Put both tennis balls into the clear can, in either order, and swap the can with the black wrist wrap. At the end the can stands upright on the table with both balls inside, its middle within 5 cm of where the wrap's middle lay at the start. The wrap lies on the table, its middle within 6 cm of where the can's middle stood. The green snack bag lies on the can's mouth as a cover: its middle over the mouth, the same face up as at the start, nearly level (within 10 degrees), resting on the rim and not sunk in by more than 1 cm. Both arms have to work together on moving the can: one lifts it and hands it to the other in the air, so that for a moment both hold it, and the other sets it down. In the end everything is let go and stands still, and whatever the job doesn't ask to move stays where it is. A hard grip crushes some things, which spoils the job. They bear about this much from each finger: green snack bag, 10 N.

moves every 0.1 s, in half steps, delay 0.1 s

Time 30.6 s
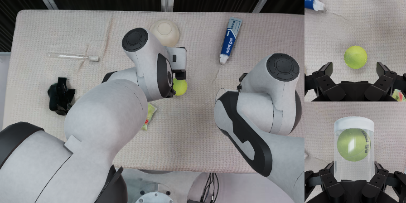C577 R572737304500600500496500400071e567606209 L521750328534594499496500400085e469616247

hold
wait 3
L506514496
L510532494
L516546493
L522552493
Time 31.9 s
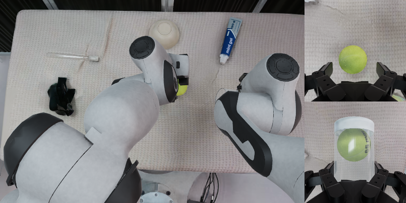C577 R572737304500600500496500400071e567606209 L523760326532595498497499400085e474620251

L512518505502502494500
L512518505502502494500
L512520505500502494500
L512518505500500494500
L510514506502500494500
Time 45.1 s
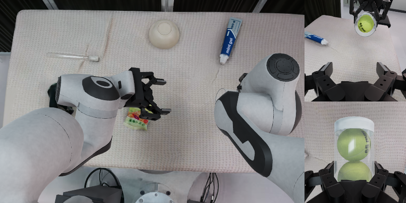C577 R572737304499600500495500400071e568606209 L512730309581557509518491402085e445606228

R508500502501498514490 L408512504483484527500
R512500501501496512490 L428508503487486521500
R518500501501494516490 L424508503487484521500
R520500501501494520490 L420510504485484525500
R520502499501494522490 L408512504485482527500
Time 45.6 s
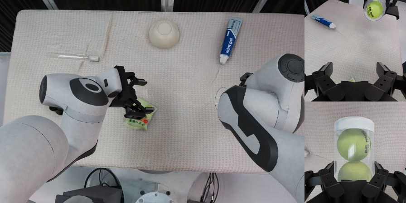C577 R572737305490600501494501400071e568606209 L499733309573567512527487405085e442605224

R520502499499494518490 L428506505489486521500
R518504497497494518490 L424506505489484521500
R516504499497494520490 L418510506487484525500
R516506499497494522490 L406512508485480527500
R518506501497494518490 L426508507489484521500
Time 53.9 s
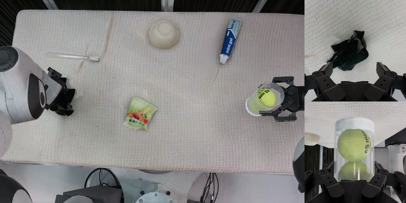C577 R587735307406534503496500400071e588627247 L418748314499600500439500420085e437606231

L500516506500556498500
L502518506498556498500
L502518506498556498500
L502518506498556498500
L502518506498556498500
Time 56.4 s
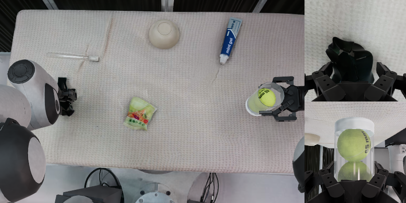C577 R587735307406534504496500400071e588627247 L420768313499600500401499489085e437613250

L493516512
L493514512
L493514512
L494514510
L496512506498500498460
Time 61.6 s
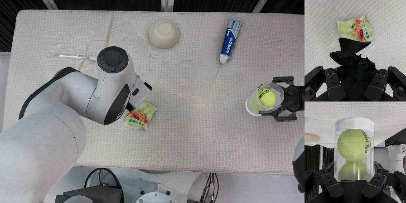C577 R587735307406534503496500400071e588627247 L486744313499600501441500419011e449607231

L609514517498460498490
L609514515498460498490
L605516515498460498490
L607516515498460500490
L607516515496460500490
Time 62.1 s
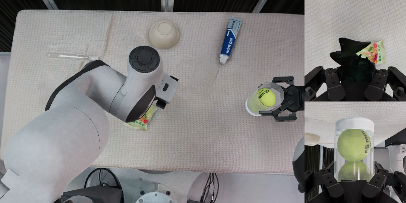C577 R587735307406534503496500400071e588627247 L504744313500600501462501407010e454608236

L607516517496462500490
L609516517496462500490
L611516517498460500490
L611516517498460500490
L611520515498462500490
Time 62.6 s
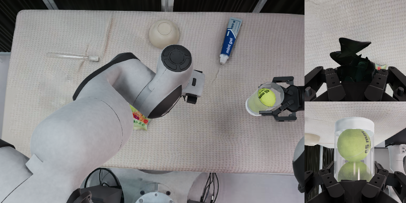C577 R587735307406534503496500400071e588627247 L520744313500600501483501401010e459611241

L613522515498462500490
L611526515498462500490
L607542515498464500490
L601558517496466500490
L587566518496472500490
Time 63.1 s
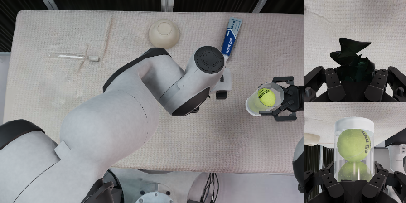C577 R587735307406534503496500400071e588627247 L539746313500600501506501400010e467616248

L567584519498480500490
L549590520498486500490
L539590520500490500490
L533582523500494498490
L531572521
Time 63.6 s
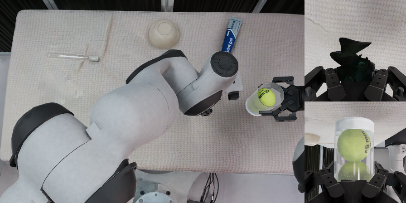C577 R587735307406534503496500400071e588627247 L545759313498600498513499401010e474623255

L529560521
L527552519504496496490
L525544517504496496490
L523536515
L521534515
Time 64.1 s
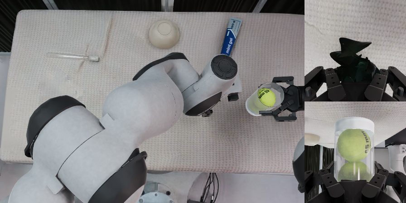C577 R587735307406534503496500400071e588627247 L546764313498600498513499401010e477627258

L519536515
L519538515
L517538515
L517534513
L519528513
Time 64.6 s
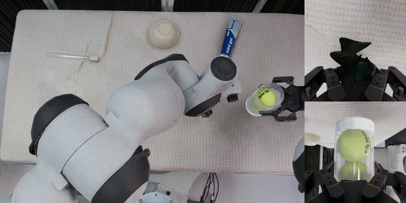C577 R587735307406534504496500400071e588627247 L546767313499600498513499401010e478628259

L519524513
L519520515
L517520515504498496540
L517520515504498496540
L515520511502498498540
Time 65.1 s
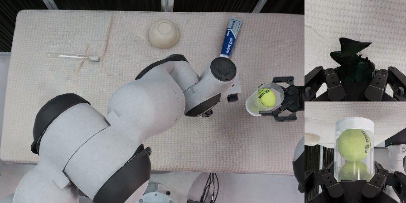C577 R587735307406534504496500400071e588627247 L547768314500600500514500401024e479629260

L510516506500498500540
L506508504500500500540
L504500502500500500540
L500496502500500500539
L498494500500500500531
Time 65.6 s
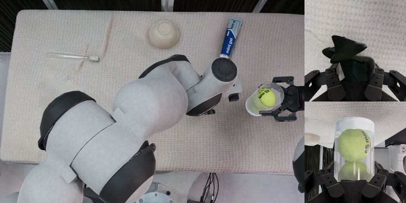C577 R587735307406534504496500400071e588627247 L549770315500600500514500401063e480631261

L496496498500500500522
L496496496500500500513
L496496496500500500505
L496496496
L496496496
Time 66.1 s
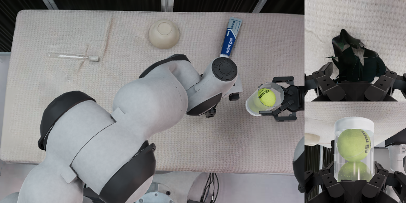C577 R587735307406534504496500400071e588627247 L549770315500600500514500401084e480631261

L496496496
L496496496
L496496496
L496496496
L496498496
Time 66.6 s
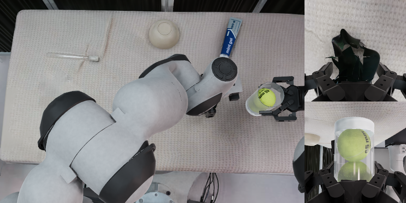C577 R587735307406534504496500400071e588627247 L549770315500600500514500401084e480631261

L496498498
hold
hold
hold
hold
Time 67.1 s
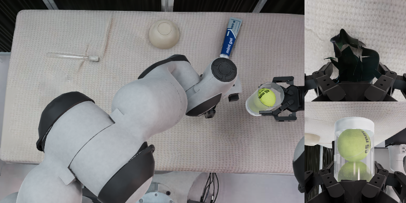C577 R587735307406534504496500400071e588627247 L548770315500600500514500401084e480630261

hold
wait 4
L502480500
L502458500
L500420500
L498388496
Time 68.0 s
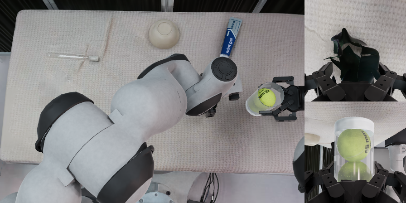C577 R587735307406534504496500400071e588627247 L549766316501600501514501401084e478628259

L498366490
L497358484
L511360475494506502500
L527368471492510500500
L558388461492518500500
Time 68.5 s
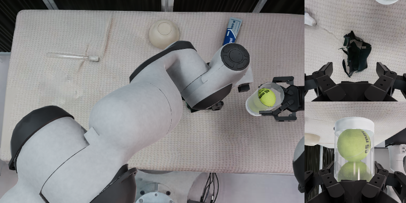C577 R587735307406534504496500400071e588627247 L551742316500600503514503401084e473620251

L586404458492522500500
L590430460492522500500
L583452466492520502500
L565470475490518502500
L551482484490514502500
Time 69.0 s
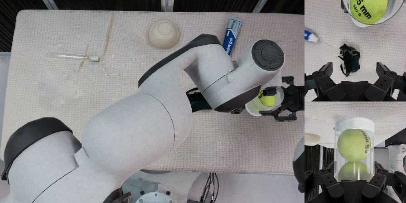C577 R587735307406534504496500400071e588627247 L564726310501600503504503400084e472617246

L544490490492512502500
L536498492492510502500
L534498492492510502500
L532498491492510502500
L532496491492510502500
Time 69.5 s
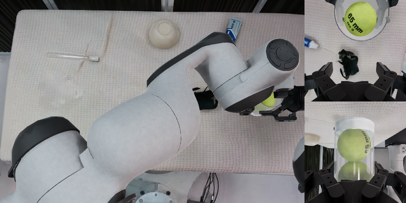C577 R587735307406534504496500400071e588627247 L568724309501600503501503400084e474618246

L532494491492510502500
L532494491492510502500
L528496491494508502500
L524500491494508502500
L518504493494506502500
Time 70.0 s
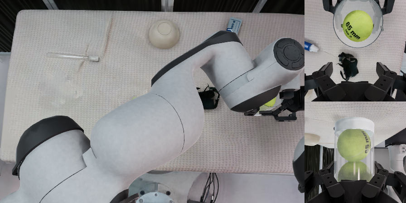C577 R587735307406534504496500400071e588627247 L571722308501600503499503400084e475619246

L514504493492506502500
L514504495492506504500
L514504495494506502500
L514504497494506502500
L512504495
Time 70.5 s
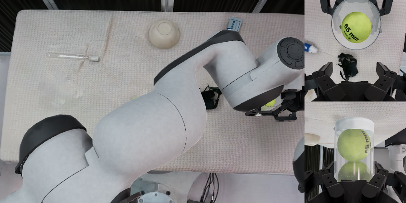C577 R587735307406534504496500400071e588627247 L572723308500600501497501400084e476619247

L506502496
L504500498
hold
hold
L496498498
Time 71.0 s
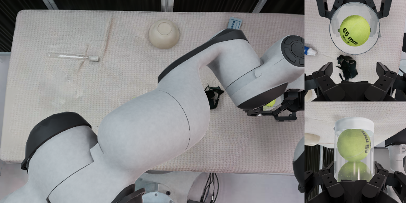C577 R587735307406534504496500400071e588627247 L573723308500600499496499400084e477620248

L496498498
L496498498
L496498498
L496498498
L496498498
L496498498
L496498498
L496498498
L496498498
L496498498
L496500498
L496500498
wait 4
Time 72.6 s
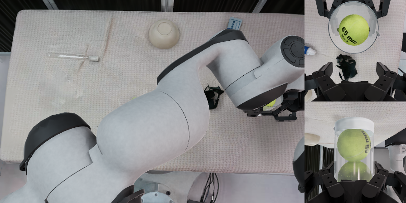C577 R587735307406534504496500400071e588627247 L572723307499600499496499400084e477620248

hold
L520502503
L540502502
L560504501
L572506501
L568510505
L564514509
L555514514
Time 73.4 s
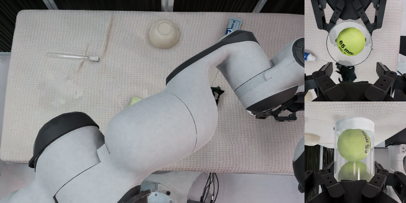C577 R587735307406534504496500400071e588627247 L581722305501600499494499400084e480623249

L549514516
L543512516502494502500
L537512516504494504500
L537510514504496504500
L537510514504498504500
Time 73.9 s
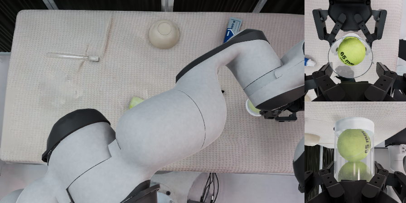C577 R587735307406534504496500400071e588627247 L585722306501600498496498400084e483626251

L539510512
L537510512
L529510513504496504500
L523510513504496504500
L519510513504496504500
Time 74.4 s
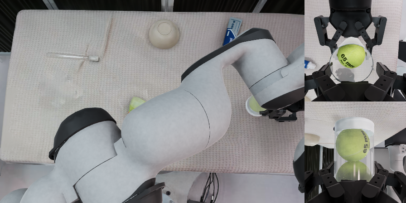C577 R587735307406534503497500400071e588627247 L588722306501600498495498400084e485628252

L517510511504498504500
L517510511504498504500
L515510511
L510506510504498502460
L504502510502498500460
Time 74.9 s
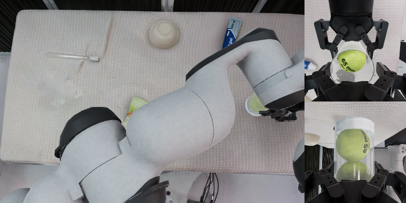C577 R586735307406534503497500400071e588627247 L590724306500600499496499400081e487629252

L500498506502498500460
L498498500500500500460
L496498498500500500460
L496498498500500500460
hold
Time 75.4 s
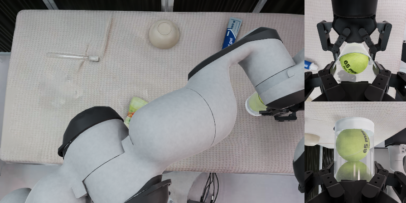C577 R586735307406534503497500400071e588627247 L590724307500600500497500400071e487630253

hold
hold
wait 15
R504500502500500500514
R504502502500500500514
R504502502500500498514
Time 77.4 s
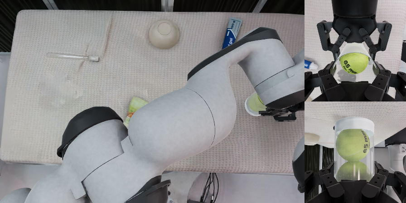C577 R586735307406534504496500400076e588627247 L590724307500600500497500400071e487630252

R504502500500500498509
L504500502
R496502500 L506500504
R496502500 L506500504
R496502500 L506500504
R496502500 L506500504
R496502500 L506500504
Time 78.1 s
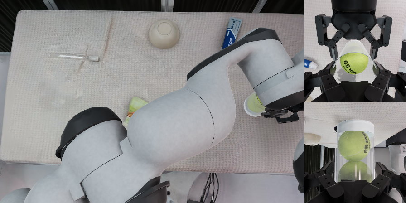C577 R587735307406534504496500400085e588627247 L589724307499600500497500400071e487629252

L506500504
R524494499 L484492505
R550486498 L460484506
R574476495 L432476505
R590470492 L408470500
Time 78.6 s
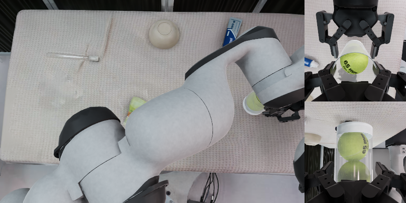C577 R590734308407536504496502400085e589627247 L586722309500600501498501400071e485627251

R580472490 L412472494
R566478491494498504500 L403478490
R552488494494496504500 L401484488
R540496494492494504500 L401490486498506498490
R526502495492494504500 L395496489
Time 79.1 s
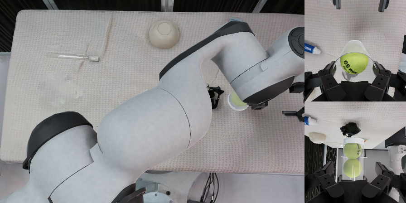C577 R602728307407536506495503400085e593628245 L571718311500600500499500400071e475620247

R518506493492496506500 L391500489
R512508493494496506500 L389504489
R510508492494496504500 L413504488
R510506492494498504500 L413504488
R508504492494498504500 L411504488
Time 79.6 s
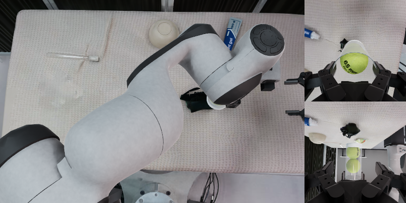C577 R603728307407535505496502400085e595629246 L553719312500600500499500400071e466613241

R508504494494498504500 L403504490
R508504496 L420504492
R504504498 L416502492
L413502490
L405504490
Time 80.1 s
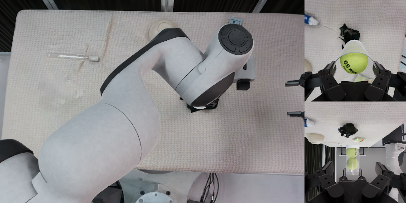C577 R604729306406534503497499400085e596631247 L538720312499600500499500400071e460609236

L421504490
R498496500 L420504492
L416504492
L408504492
L424502491
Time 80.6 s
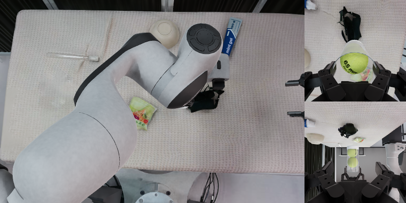C577 R604729306406534503497499400085e596631248 L524721313499600499499499400071e455607231

L422502492
L418502492
L410504492
L426504493
L424504493
